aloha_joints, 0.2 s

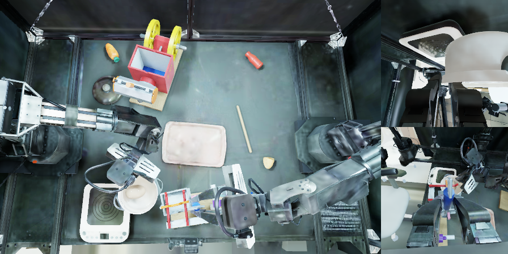R joints 27 -8 13 -37 30 42, -172 3 320, -11 87 -49, 99 14 2, 15. L joints 2 13 25 -40 91 133, -128 204 124, -66 46 -59, -51 -85 -9, 7. Camera -122 33 850, 22 -4 -97, -1 -100 4
[0.043, 0.222, 0.429, -0.701, 1.585, 2.323, 0.11, 0.466, -0.138, 0.226, -0.646, 0.520, 0.729, 0.24]

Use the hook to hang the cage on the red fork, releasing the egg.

[0.015, 0.151, 0.554, -0.717, 1.535, 2.346, 0.00, 0.448, -0.123, 0.195, -0.632, 0.513, 0.703, 0.00]
